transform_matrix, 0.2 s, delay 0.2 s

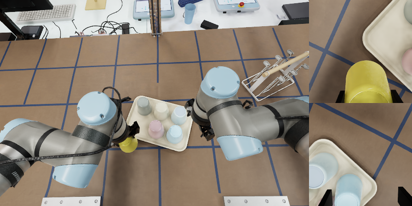R 369 -152 162, -1 0 -100, -89 -45 0, 88. L 323 121 156, 0 0 -100, 45 -89 0, 61. Camera 181 -22 795, 42 4 -91, -2 -100 -5
right matrix: 0.454 -0.891 -0.006 0.369 -0.891 -0.454 0.001 -0.152 -0.004 0.005 -1.000 0.162; gripper: 0.088
left matrix: 0.891 0.455 0.000 0.323 0.455 -0.891 0.003 0.121 0.002 -0.002 -1.000 0.156; gripper: 0.061

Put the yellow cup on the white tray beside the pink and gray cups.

right matrix: 0.454 -0.891 -0.005 0.370 -0.891 -0.454 0.003 -0.185 -0.005 0.003 -1.000 0.175; gripper: 0.087
left matrix: 0.891 0.455 -0.001 0.366 0.455 -0.891 0.004 0.109 0.001 -0.004 -1.000 0.160; gripper: 0.021
